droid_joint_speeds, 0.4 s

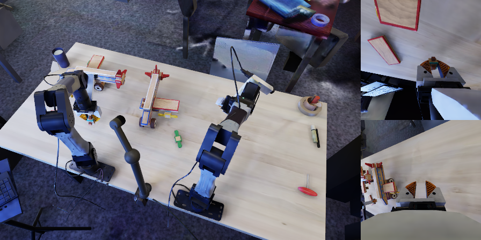R joints -11 96 74 -38 -28 5, 422 -239 135, 51 36 -78, -1 -90 -43, 35. L joints 27 89 58 -63 -3 10, 207 362 55, -8 1 -100, 29 -96 -4, 31. Camera -246 -248 1037, 51 17 -85, 32 -95 0

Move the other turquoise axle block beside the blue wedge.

[0.00, 0.00, 0.00, 0.00, 0.00, 0.00, 0.63, -0.58, -0.11, -0.10, 0.00, -0.01, -0.02, 1.00]
